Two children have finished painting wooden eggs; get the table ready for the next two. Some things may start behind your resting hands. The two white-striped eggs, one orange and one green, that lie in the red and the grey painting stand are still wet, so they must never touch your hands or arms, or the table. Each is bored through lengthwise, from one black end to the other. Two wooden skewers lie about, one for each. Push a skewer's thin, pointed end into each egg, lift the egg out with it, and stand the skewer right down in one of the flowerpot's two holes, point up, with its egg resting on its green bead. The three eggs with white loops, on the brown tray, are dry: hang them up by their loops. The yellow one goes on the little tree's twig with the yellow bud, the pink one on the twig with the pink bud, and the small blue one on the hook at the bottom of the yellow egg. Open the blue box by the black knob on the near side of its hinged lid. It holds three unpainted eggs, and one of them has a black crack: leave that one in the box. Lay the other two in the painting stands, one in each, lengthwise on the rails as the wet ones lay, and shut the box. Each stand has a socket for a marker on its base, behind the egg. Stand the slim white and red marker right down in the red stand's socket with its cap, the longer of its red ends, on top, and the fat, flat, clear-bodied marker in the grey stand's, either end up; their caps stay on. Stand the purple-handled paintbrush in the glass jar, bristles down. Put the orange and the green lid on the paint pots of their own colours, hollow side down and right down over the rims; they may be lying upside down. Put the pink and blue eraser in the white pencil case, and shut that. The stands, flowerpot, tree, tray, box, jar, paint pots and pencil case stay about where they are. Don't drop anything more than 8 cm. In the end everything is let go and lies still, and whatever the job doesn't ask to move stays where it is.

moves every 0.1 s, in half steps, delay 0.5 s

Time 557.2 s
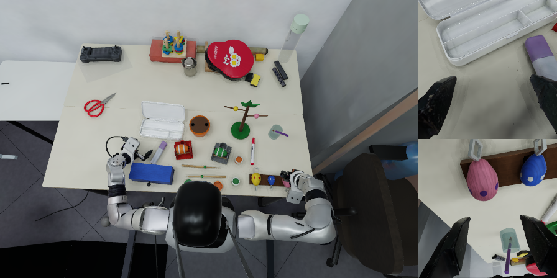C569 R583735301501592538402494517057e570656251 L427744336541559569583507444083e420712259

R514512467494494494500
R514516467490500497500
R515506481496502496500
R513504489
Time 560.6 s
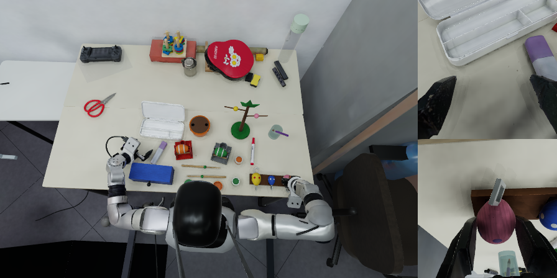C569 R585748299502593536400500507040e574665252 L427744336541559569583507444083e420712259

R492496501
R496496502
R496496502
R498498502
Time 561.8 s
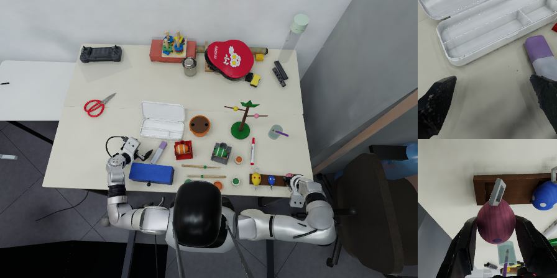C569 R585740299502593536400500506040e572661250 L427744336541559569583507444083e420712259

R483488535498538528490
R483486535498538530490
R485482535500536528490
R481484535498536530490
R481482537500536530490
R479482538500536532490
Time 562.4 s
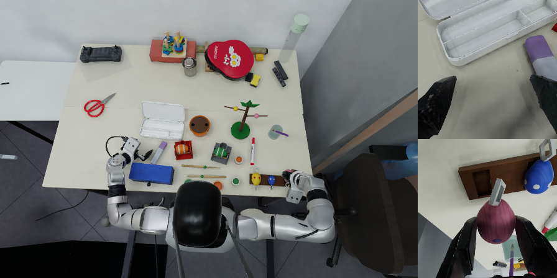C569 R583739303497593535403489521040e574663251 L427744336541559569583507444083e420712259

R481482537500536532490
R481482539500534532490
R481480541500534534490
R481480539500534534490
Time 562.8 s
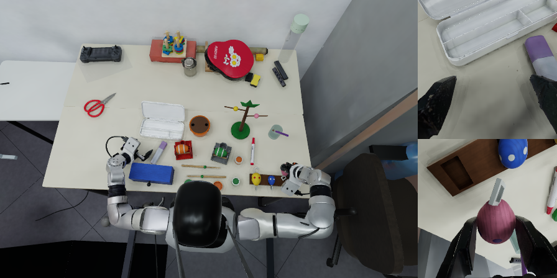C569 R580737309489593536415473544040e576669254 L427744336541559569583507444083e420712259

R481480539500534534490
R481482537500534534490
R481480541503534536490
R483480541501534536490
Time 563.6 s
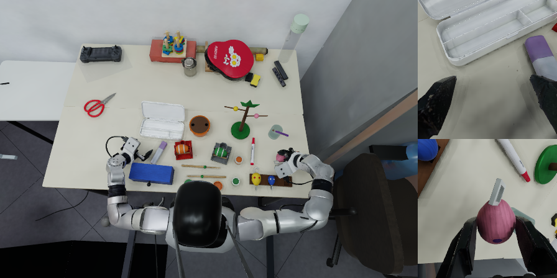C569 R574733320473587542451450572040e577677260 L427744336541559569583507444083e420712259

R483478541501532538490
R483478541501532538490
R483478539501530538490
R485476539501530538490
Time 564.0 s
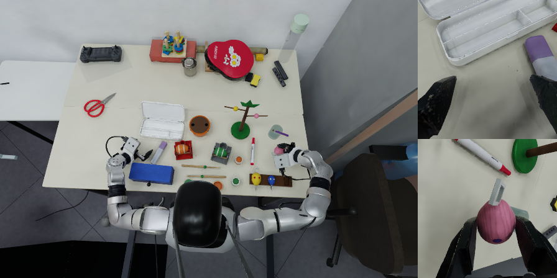C569 R572731326465581547477444580040e577680262 L427744336541559569583507444083e420712259

R481476541503528540490
R481474541501528540490
R483474539501528540490
R485474539501530540490
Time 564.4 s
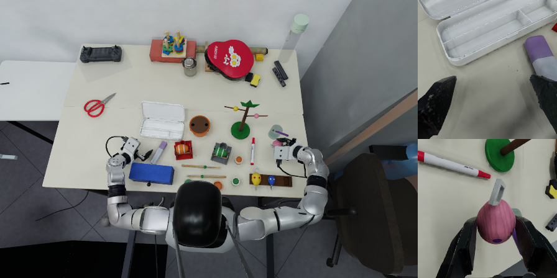C569 R570729332459574554505443582040e577682264 L427744336541559569583507444083e420712259

R483474539501528540490
R483474537501528540490
R481474537501526540490
R481472537501526540490
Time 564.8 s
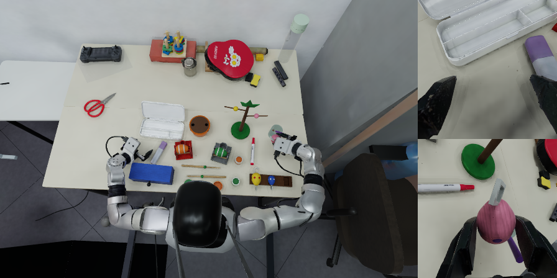C569 R567727339454565561534449579040e576684265 L427744336541559569583507444083e420712259

R481474537501526540490
R483472537501526540490
R481470535501526542490
R481470535501526542490
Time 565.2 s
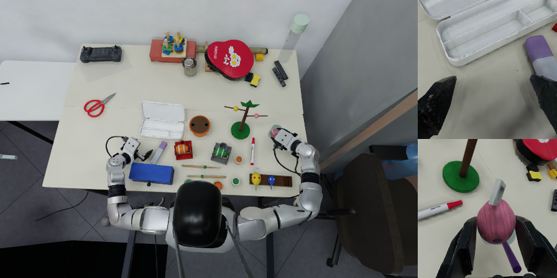C569 R566725344454557568556459572040e576686267 L427744336541559569583507444083e420712259

R481470535501526542490
R482472533501524538490
R482472529502520534490
R482474525504514528490e495516508
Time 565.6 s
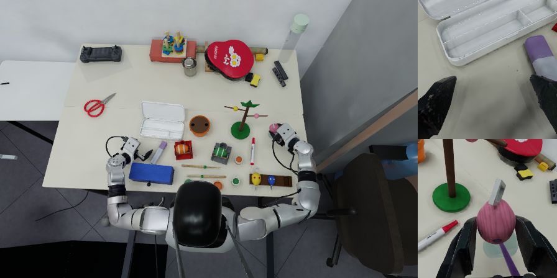C569 R564723349455548575575475561040e575687268 L427744336541559569583507444083e420712259

R477478518505506518490e496514504
R475482512505500510490
R475484508
R470490506
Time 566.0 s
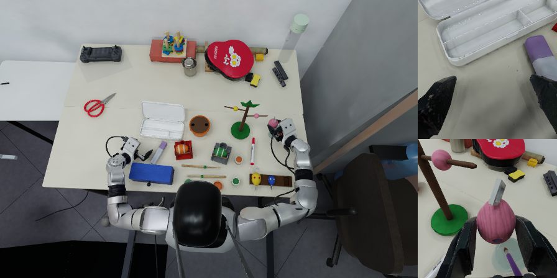C569 R563721354459541582588493547040e575689269 L427744336541559569583507444083e420712259

R474488506
R478488504
R484486503
R484486503
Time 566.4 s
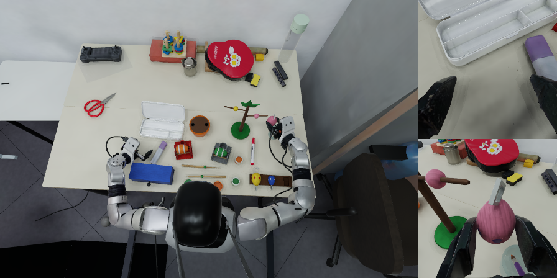C569 R561720357460537584591502542040e574691270 L427744336541559569583507444083e420712259

R486484505
R486484505
R490488503
R492490503
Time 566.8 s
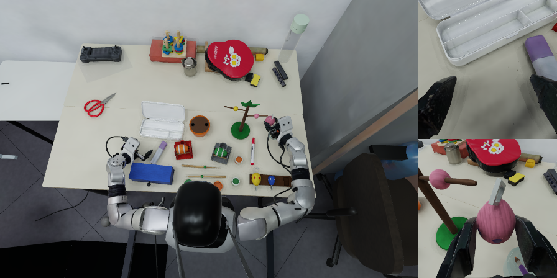C569 R560720357460537584591502542040e574691270 L427744336541559569583507444083e420712259

R496492502
R496496502
hold
hold
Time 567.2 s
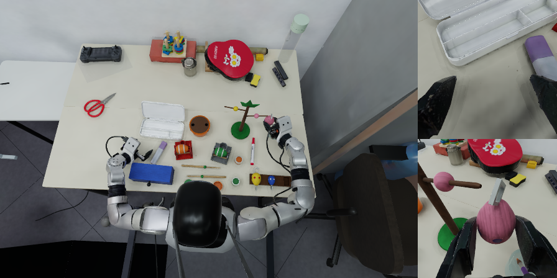C569 R559719357459536584590502543040e574691270 L427744336541559569583507444083e420712259

hold
hold
R492502501500502500490
R486504499
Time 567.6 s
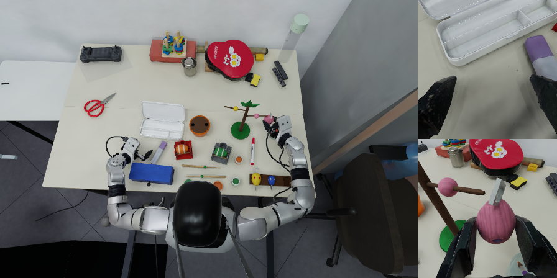C569 R558718357459535584590502544040e574691270 L427744336541559569583507444083e420712259

R480506499500502498490
R480508499500504498490
R478508500
R476510500
R480508499
R484508499
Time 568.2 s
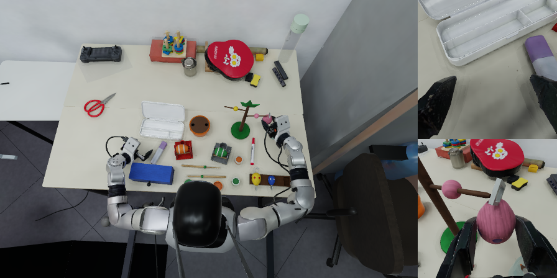C569 R556718357459535585590501543040e574692270 L427744336541559569583507444083e420712259

R484508499
R482510499
R482510499
R488510501
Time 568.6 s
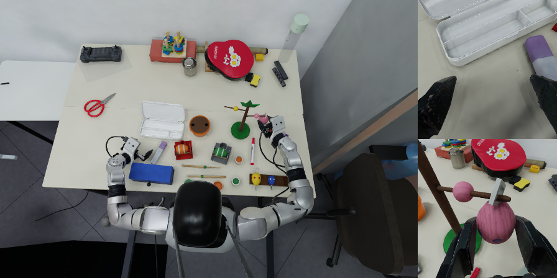C569 R552719358461534585591500542040e574692270 L427744336541559569583507444083e420712259

R494510500
R498508500
R502506500
R502506500
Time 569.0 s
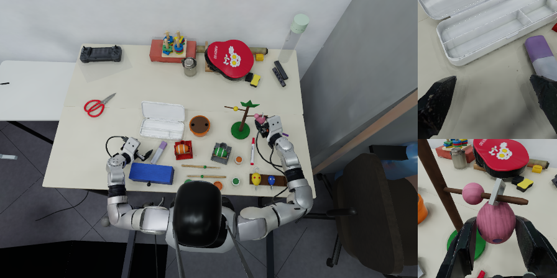C569 R549719358461534585591500541040e574693270 L427744336541559569583507444083e420712259

R502504500
hold
hold
hold
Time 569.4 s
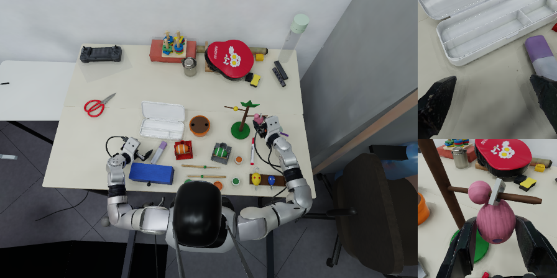C569 R548720358461535585591501542040e574693270 L427744336541559569583507444083e420712259

hold
R500502500500500500524
R500500500500500500524
R500500500500500500520
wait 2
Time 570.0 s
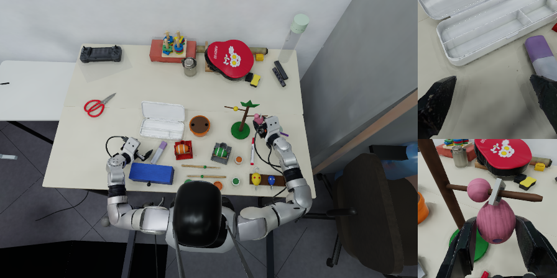C569 R548721358461535585591501542040e573693270 L427744336541559569583507444083e420712259

hold
hold
R507494481
R515488465
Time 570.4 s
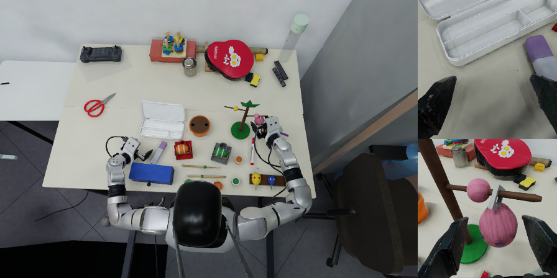C569 R548721358461535585591501541062e574693270 L427744336541559569583507444083e420712259

R519478455
R513470455
R502486444492500503500
R493504432482502501500
R489510437478502502500
R487516435476506506500
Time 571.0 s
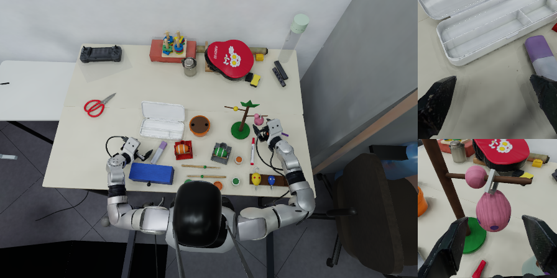C569 R551721354462537585591499541062e575691266 L427744336541559569583507444083e420712259

R487522433476510508500
R489522437478510508500
R486522439481512509500
R487526435479516510500
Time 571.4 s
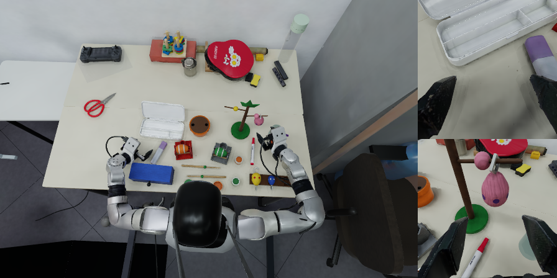C569 R553721343464544582592501540062e578683258 L427744336541559569583507444083e420712259

R489532433477516510500
R491536430479518512500
R497542426477522512500
R500542424477522512500
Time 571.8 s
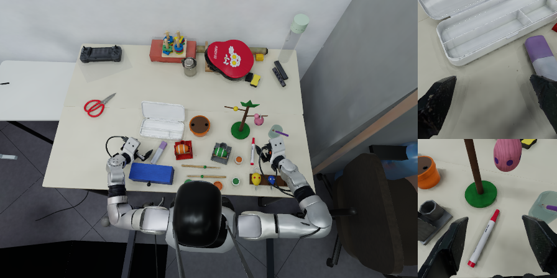C569 R552725331467555577593507535062e577673254 L427744336541559569583507444083e420712259

R502540420477522512500
R506538421477522512500
R507534427479522510500
R506526445482518507500
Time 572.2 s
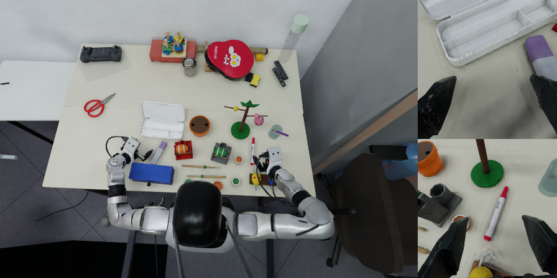C569 R550729320471563572595515526062e573663254 L427744336541559569583507444083e420712259

R507522451484514507500
R509518455484512505500e499496486
R509518455484512505500e499496484
R509522453482512505500
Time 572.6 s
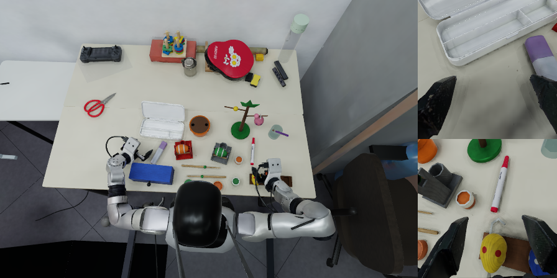C569 R549734308474569568596522514062e571658254 L427744336541559569583507444083e420712259

R508528449480510503500
R507518461486508503500
R506514468488508503500
R506514468488508503500
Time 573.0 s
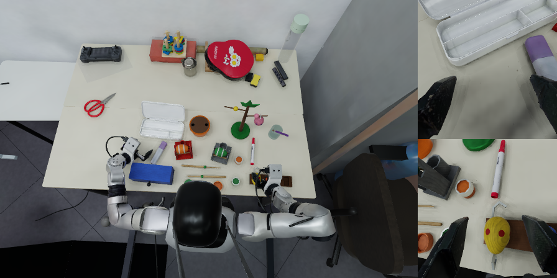C569 R549735303476571567596527507062e570657254 L427744336541559569583507444083e420712259

R506514470488508503500
R506512473490506503500e501500488
R507512479492506503500e501502488
R506516477490504501500
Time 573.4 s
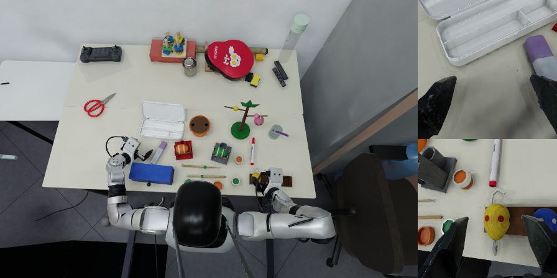C569 R549737298477574563596529501062e569656252 L427744336541559569583507444083e420712259

R506520473488504501500
R507514479490504501500
R507512481492504501500
R505510486494502500500
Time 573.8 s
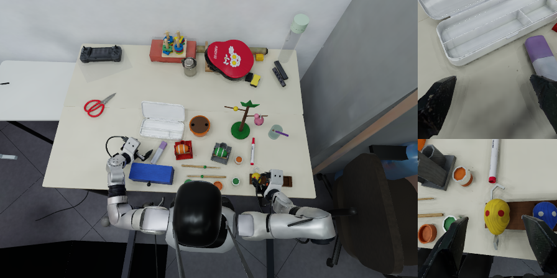C569 R549736297477574563595530500062e569656252 L427744336541559569583507444083e420712259

R505506492
R502502496
hold
hold
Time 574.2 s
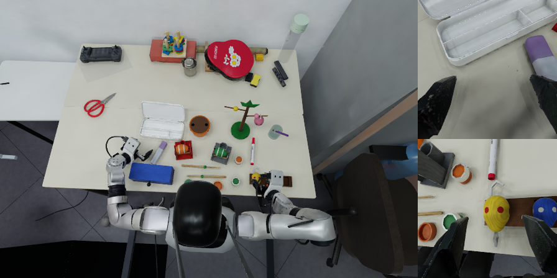C569 R549738295477576561595531498062e569656251 L427744336541559569583507444083e420712259

hold
hold
R497514510498502500500
R491528521
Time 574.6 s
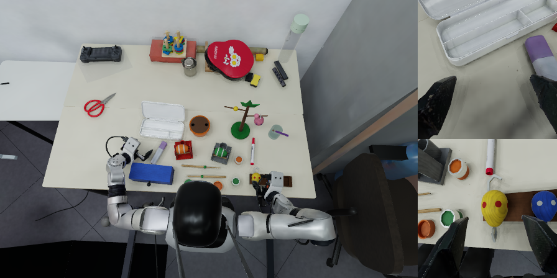C569 R549738294477577560595531497062e570656251 L427744336541559569583507444083e420712259

R492538529498504498500
R492538533498504498500
R496530526
R500522522498502498500
R501512516
R499508512
